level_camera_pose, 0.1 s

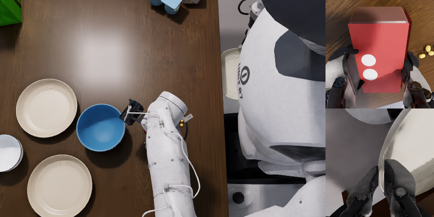R 302 1146 527, -13 91 -40, -29 -42 -86, 6. L -3 1048 201, -3 100 1, 57 1 82, 49. Camera 1096, 0 97 26, 100 0 0
R575787382487591460471458414006 L499762300497600501557501582049

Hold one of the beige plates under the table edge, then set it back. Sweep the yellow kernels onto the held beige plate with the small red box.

R573786381487591460471458414000 L499762299497600502553500585007
